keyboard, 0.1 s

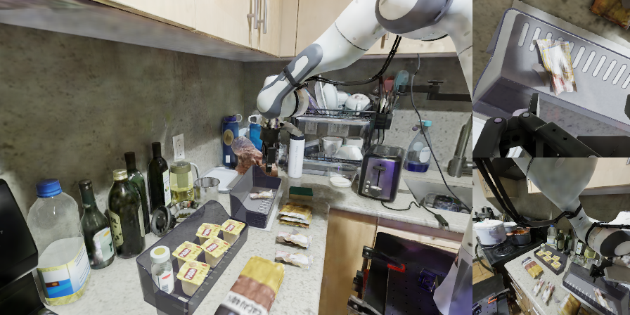R 120 339 921, -5 100 4, 5 5 -100, 87. Camera 487, 0 31 95, 100 -1 0

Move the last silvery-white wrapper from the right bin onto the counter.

> a1 w2
